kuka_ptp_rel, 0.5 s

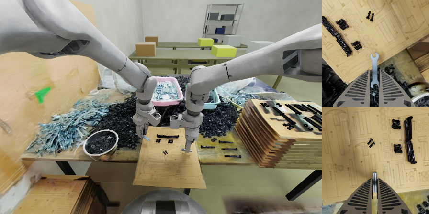R joints 34 -28 -122 -99 70 -61 25, 329 -118 53, 0 -1 -100, 98 -19 0, 13. L joints -44 7 149 -81 -42 9 -48, 421 124 69, 9 12 -99, -80 61 0, 24. Base. Camera -116 23 614, 83 -1 -55, -1 -100 0

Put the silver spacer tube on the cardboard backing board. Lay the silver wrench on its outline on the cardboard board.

R: PTP_REL {A1 0.11, A2 5.39, A3 -0.76, A4 3.63, A5 0.72, A6 1.87, A7 1.36}
R: GRIP(0.0)
L: PTP_REL {A1 2.21, A2 -1.54, A3 1.10, A4 7.31, A5 13.33, A6 -19.21, A7 1.77}
L: GRIP(0.0)
